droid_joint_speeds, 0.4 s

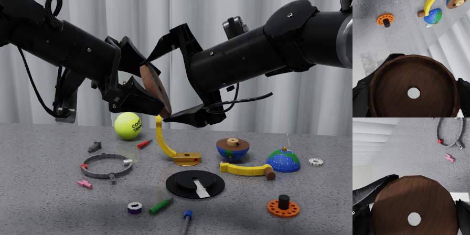R joints 36 80 -73 49 34 31, 304 18 228, 42 81 -42, -10 -42 -90, 85. L joints -26 77 -72 -42 47 -105, 299 34 227, 41 -75 -52, 90 26 34, 87. Camera -311 -83 391, 94 12 -32, 13 -99 0

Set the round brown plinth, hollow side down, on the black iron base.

[-0.01, 0.00, -0.01, -0.01, 0.02, 0.01, 0.55, 0.00, 0.00, 0.00, 0.00, 0.00, -0.01, 0.48]
